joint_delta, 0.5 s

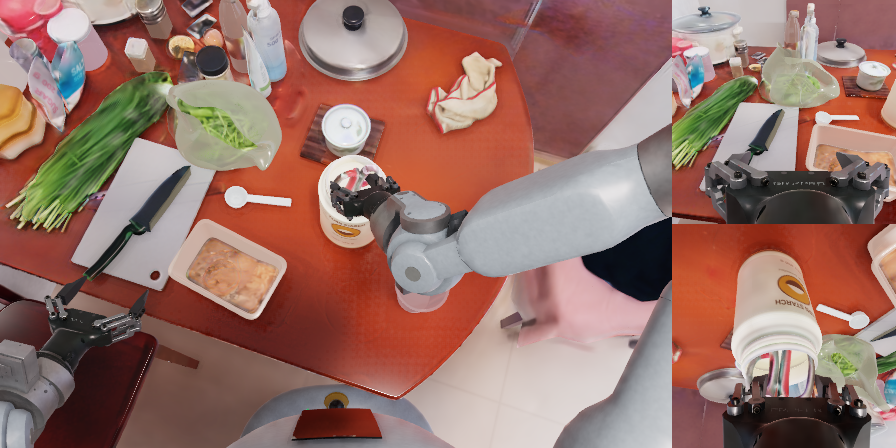R joints -131 -68 67 127 -42 -27 -40, 463 -30 211, 65 30 -70, -30 95 13, 56. L joints 129 -72 -74 -137 -28 31 30, 302 345 193, 80 -19 -58, -24 -97 -1, 102. Camera 96 0 1020, 34 -1 -94, -2 -100 0

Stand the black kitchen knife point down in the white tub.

R482517514497478515485511
